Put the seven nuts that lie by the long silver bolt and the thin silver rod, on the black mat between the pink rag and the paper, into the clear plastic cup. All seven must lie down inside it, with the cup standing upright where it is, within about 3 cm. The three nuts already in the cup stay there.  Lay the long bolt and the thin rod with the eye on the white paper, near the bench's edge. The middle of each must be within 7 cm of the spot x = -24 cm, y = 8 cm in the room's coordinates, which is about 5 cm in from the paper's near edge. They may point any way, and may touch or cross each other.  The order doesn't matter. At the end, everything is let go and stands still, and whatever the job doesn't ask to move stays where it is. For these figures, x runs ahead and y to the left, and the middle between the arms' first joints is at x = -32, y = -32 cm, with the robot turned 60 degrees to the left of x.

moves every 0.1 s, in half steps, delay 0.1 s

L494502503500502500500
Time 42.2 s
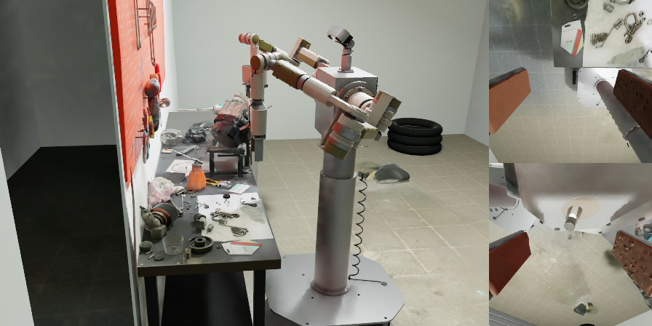C521 R513633832502600502427500568084 L508632616500600502490498599084

R499504506 L476508516504508502500
R499504506 L453512531508514503500
R500502504 L429518545510520505500
L409526561511526507500
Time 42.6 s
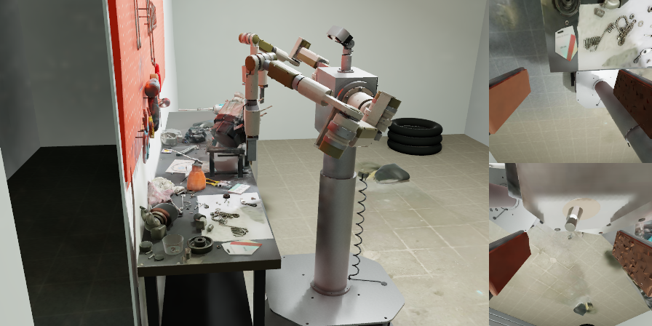C521 R513633832502600502427500568084 L501633621499600506498494600084

L396536576511530509500
L385544587513532513500
L378552598513536515500
L375562608512538517500
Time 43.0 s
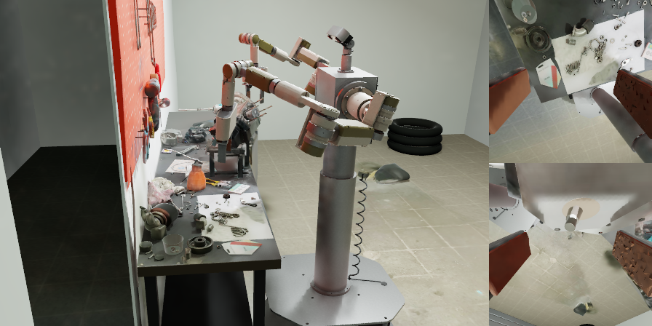C521 R513633832502600502427500568084 L473641640491598519526484595084

L376572614512540519500
L380580619508540521500
L389588622506540523500
L403590621506538525500
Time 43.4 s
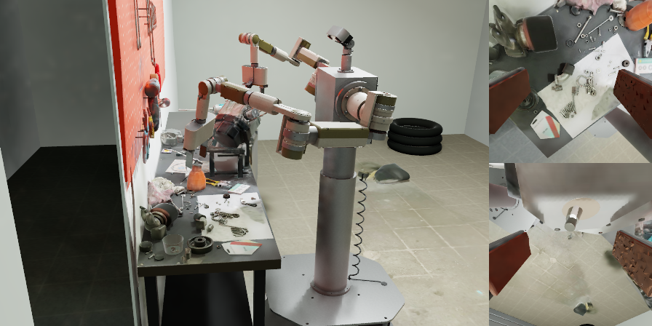C521 R513633832502600502427500568084 L446657666481593530557485581084

L416592620504536524500
L428586613502534524500
L443582605502530522500
L458576596500528520500
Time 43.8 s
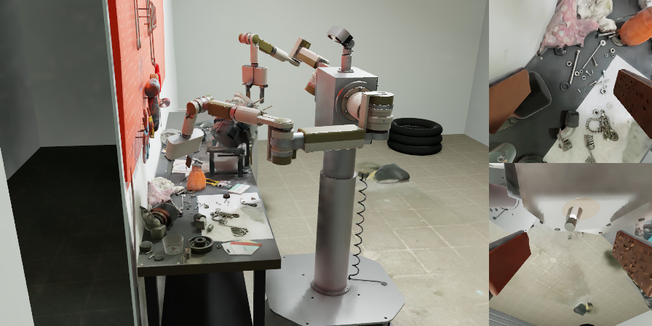C521 R513633832502600502427500568084 L429674690472588539577497563084

L470566581498524518500
L481554566498518516500
L491540549499514512500
L495524528499508506500
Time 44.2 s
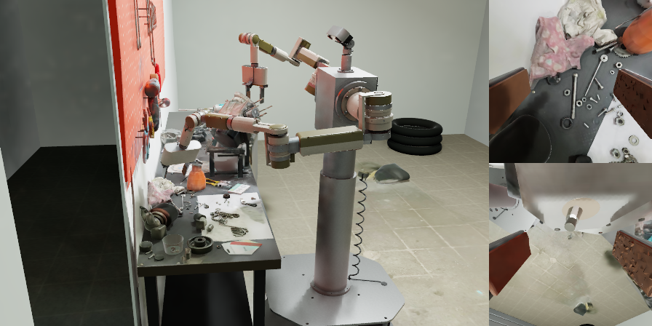C521 R513633832502600502427500568084 L423684704467585542585507551084

L499512510
L502508500
L500506498
L500504498
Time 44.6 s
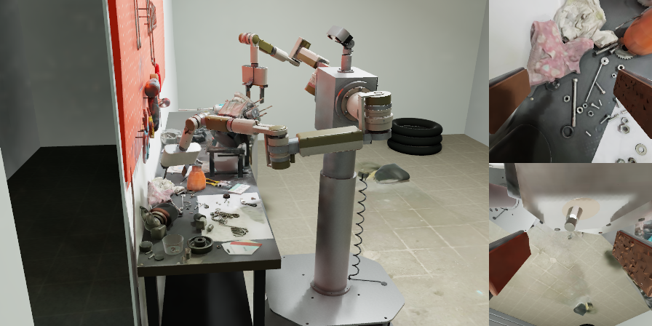C521 R513633832502600502427500568084 L423685705467584542586508551084

L502504500
L500506498
L500504498
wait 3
L500502500500500500460
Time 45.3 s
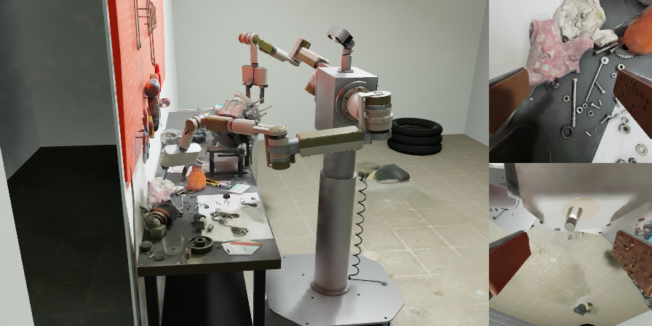C521 R513633832502600502427500568084 L423686705467584542586508551084

L500502500500500500460
L500502500500500500460
L500500500500500500470
L500500500500500500486
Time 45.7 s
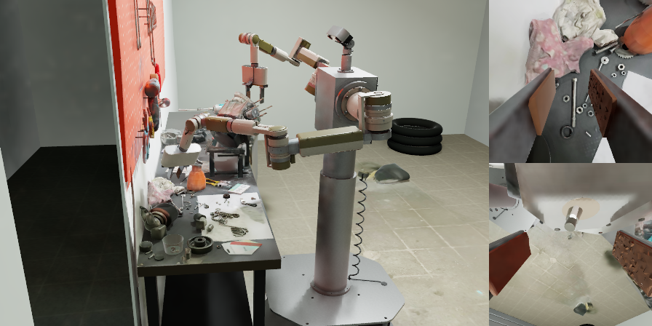C521 R513633832502600502427500568084 L423686705467584542586508551023

L500502500500500500495
hold
hold
hold
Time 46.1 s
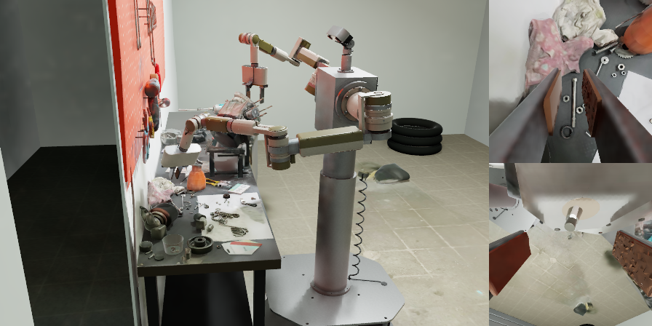C521 R513633832502600502427500568084 L423686705467584542586508551020

L496534504
L489610507506502503500
L494666503508502503500
L506642501506500503500
L510566501
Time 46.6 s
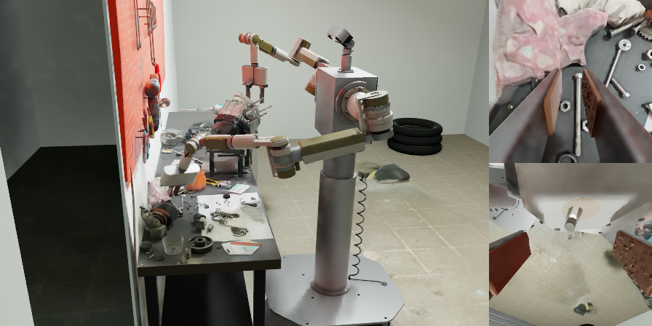C521 R513633832502600502427500568084 L421710705465582546586509550019

L506514501
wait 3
L500502500
L500506500
L500506500
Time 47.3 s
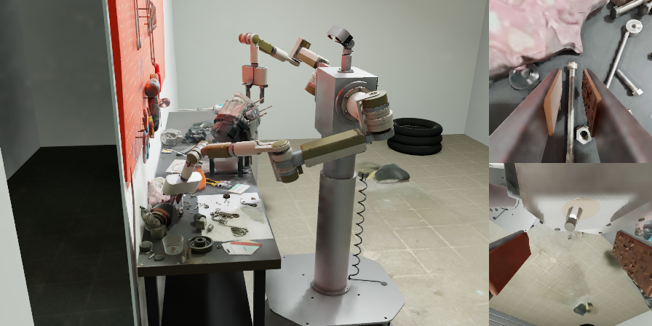C521 R513633832502600502427500568084 L422715705465581546586508550019

L500506500
L500506500
L502506500
L502504500
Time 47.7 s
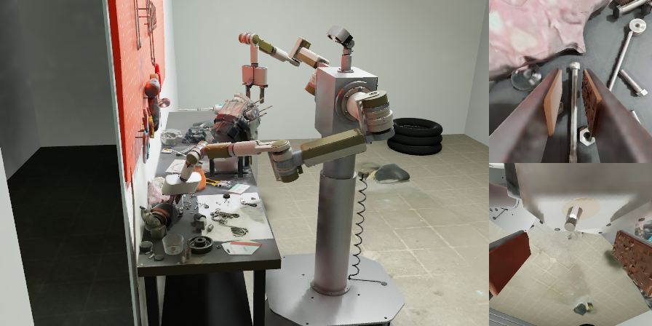C521 R513633832502600502427500568084 L421716705465581546586509550019

L500504500
L500506500
L500506500
L500504500
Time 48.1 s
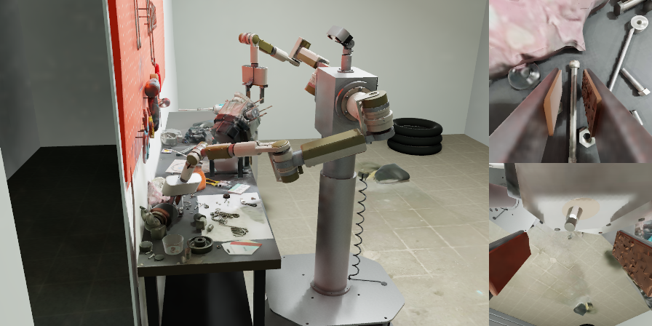C521 R513633832502600502427500568084 L421716705465581546586509550019

L500504500
L500506500
L502506500
hold
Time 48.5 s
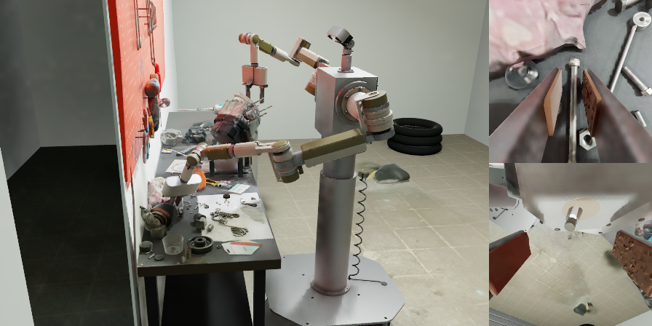C521 R513633832502600502427500568084 L422717705465581546586509550019

hold
hold
hold
L500500500500500500481
L500502500500500500481
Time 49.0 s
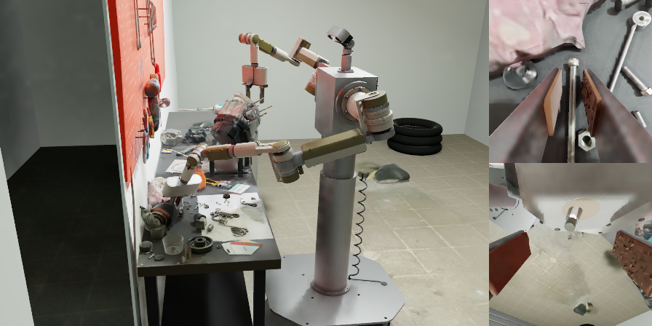C521 R513633832502600502427500568084 L422718705465581546586509550012

hold
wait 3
L498476502
L496420502
L498382500
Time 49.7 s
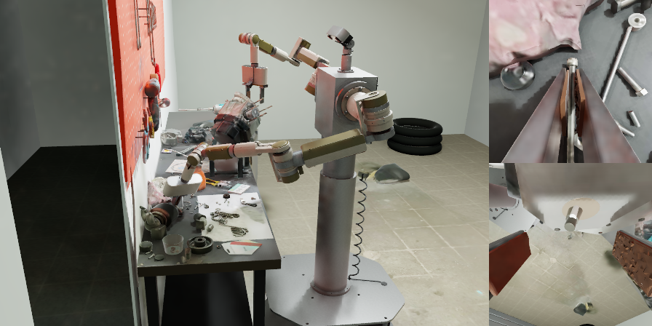C521 R513633832502600502427500568084 L423715706466581547586508550005

L499402494
L498454496
L496490496
hold
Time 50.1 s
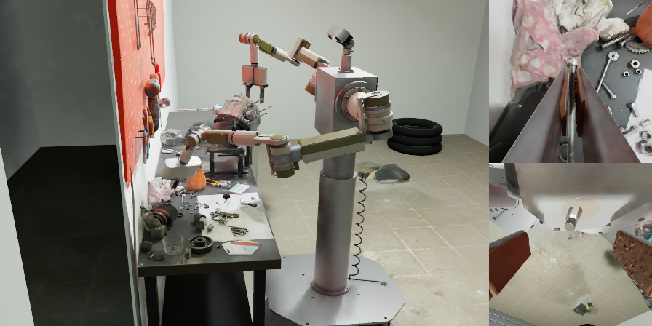C521 R513633832502600502427500568084 L422698706464581547586509550005

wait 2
L510504499498504498496
L536514498496516498496
L569526493494530497496
L602538486494542497496
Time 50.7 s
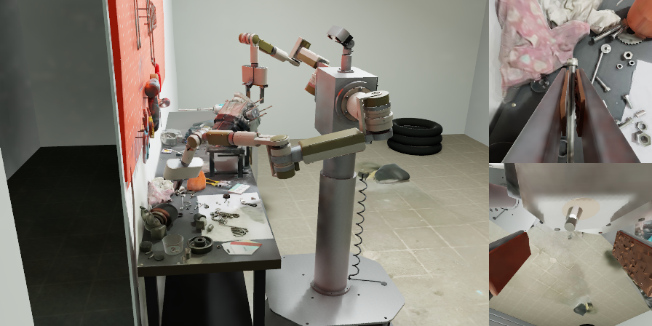C521 R513633832502600502427500568084 L430701705472583548592509538005

L629540479494552497496
L654538471494558495496
L670530465498562496496
L681522460502564496496
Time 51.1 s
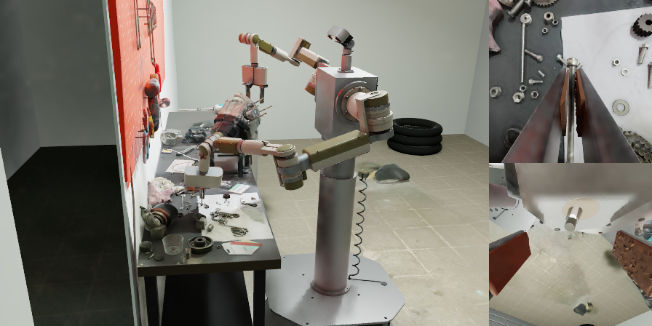C521 R513633832502600502427500568084 L458708702493585552600508500005

L681512458504562498496
L669504459506556499496
L646498462508548499496
L611494471508536499496
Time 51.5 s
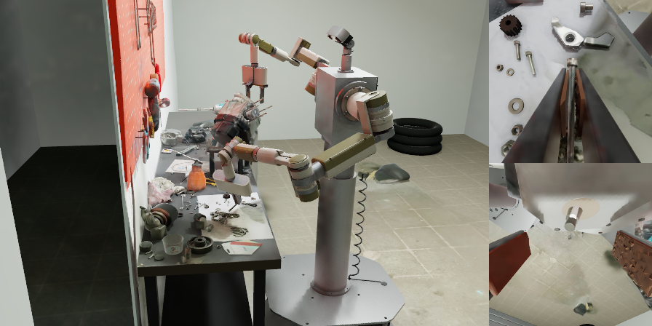C521 R513633832502600502427500568084 L500710693521583552587509452005

L564496482504520498496
L521498492
hold
hold
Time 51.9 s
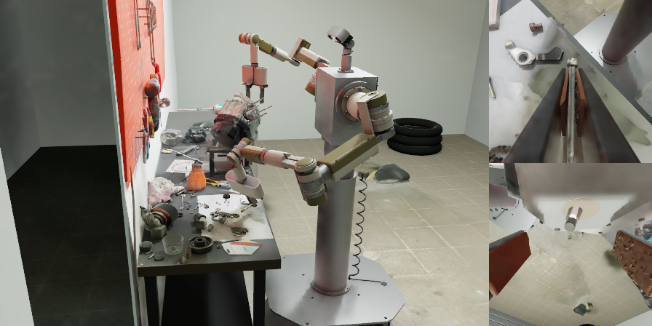C521 R513633832502600502427500568084 L508710691526581552583509444005

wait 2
L500506500
L500512500
L500514500
L500512500
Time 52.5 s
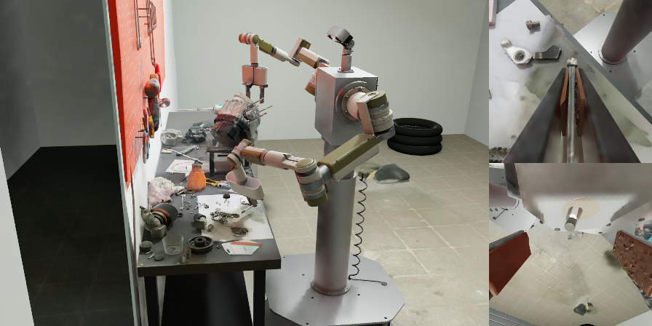C521 R513633832502600502427500568084 L509711690527581551582508444005

L500510500
L500510502
L500508500
L500506500
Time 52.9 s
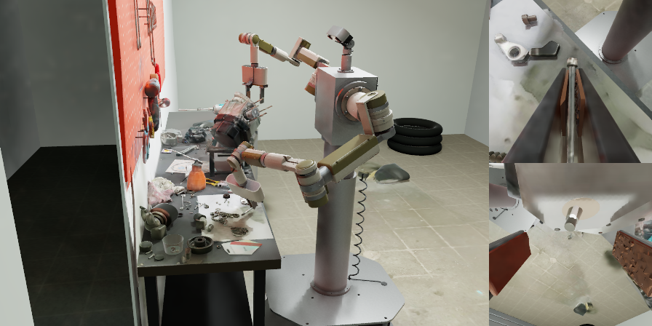C521 R513633832502600502427500568084 L509713690527581551582508444005

L500508500
L500506500
L500506500
L500506500
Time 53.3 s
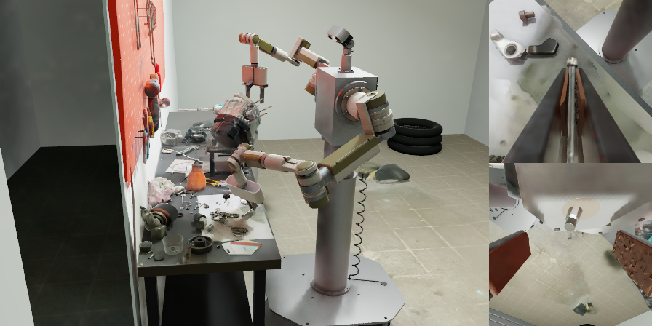C521 R513633832502600502427500568084 L509715690527581551582508444005

L500504500
L500504500
L500504500
L500504500
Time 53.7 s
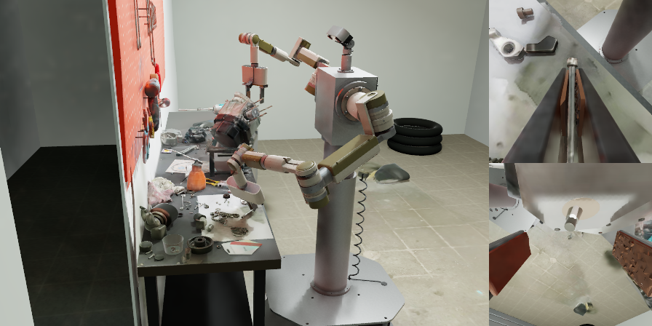C521 R513633832502600502427500568084 L509716690527581551582508444005

L498506500
L500506500
L500504500
L500504500
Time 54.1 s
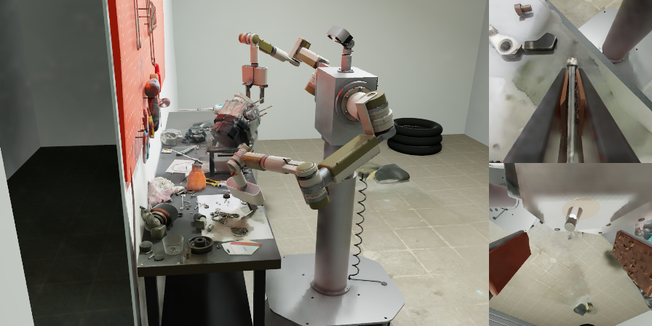C521 R513633832502600502427500568084 L509717690527581551582508444005

L500504502
hold
hold
hold
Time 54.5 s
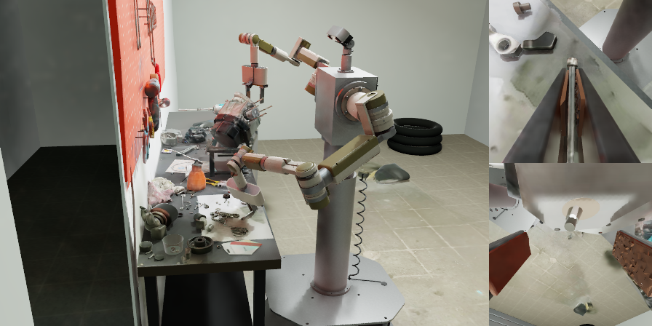C521 R513633832502600502427500568084 L509717690527581551582508444005

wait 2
L500500500500500500529
L500498500500500500529
L500486500500500500513
L500476500
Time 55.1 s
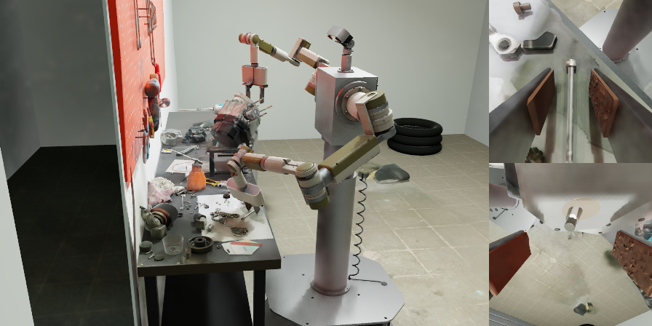C521 R513633832502600502427500568084 L509717690527581552582508444034

L500472500
L500472498
L500472498
L498474500
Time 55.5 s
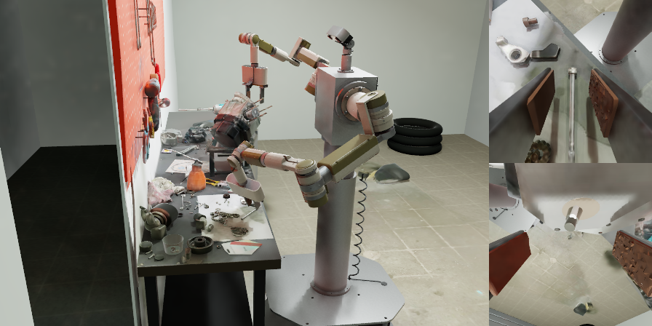C521 R513633832502600502427500568084 L509712691527581552582509444034

L498486500
hold
hold
hold
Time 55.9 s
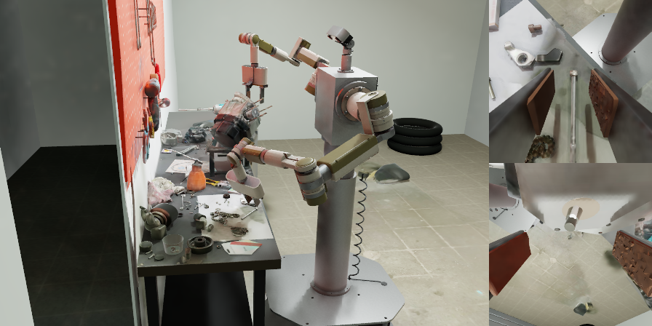C521 R513633832502600502427500568084 L509709691527581552582509444034

L500490500
L500470500
L500466500
L498484500
hold
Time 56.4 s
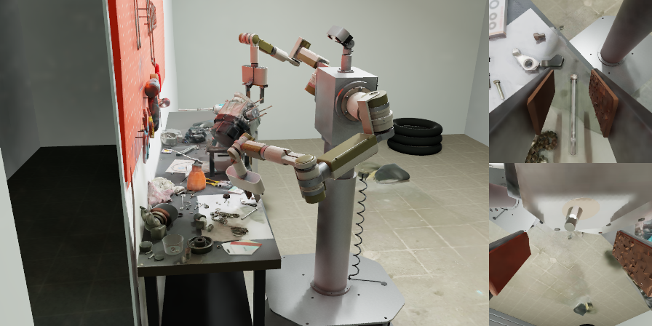C521 R513633832502600502427500568084 L509704691527581552582509444034

hold
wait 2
L494500503500496500500
L475504512498488500500
L447508523498480500500
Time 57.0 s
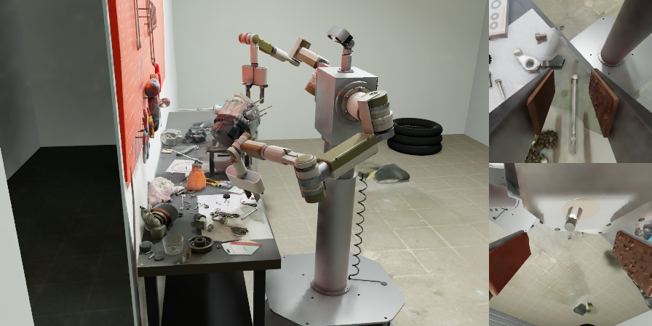C521 R513633832502600502427500568084 L507705691525582552585507447034

L424508537498472502500
L405508547498462502500
L392508553498456500500
L384506559500452500500
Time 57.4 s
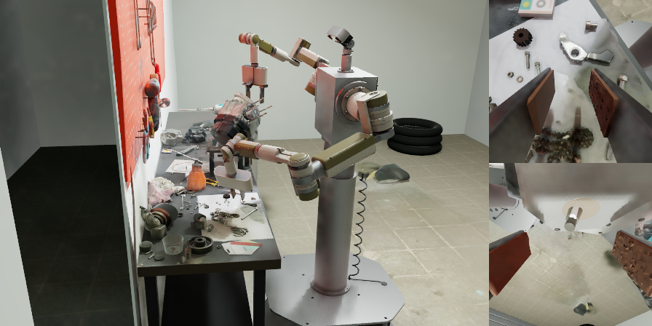C521 R513633832502600502427500568084 L486707700509583555596507474034

L375500564504450500500
L377494566508450501500
L379488566510450501500
L385482565512452499500
